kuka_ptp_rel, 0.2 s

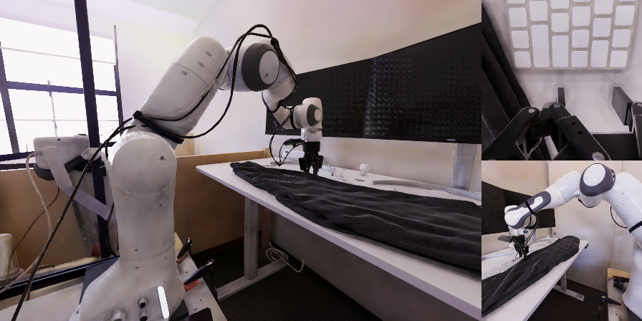R joints -2 34 17 -84 -14 117 110, 700 116 19, 1 -5 -100, 100 -3 1, 53. Camera -40 -444 242, 53 83 -17, 84 -54 0

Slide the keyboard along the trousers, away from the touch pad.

PTP_REL {A1 0.04, A2 0.24, A3 -0.11, A4 -0.24, A5 -0.07, A6 0.49, A7 0.06}
GRIP(52.8)
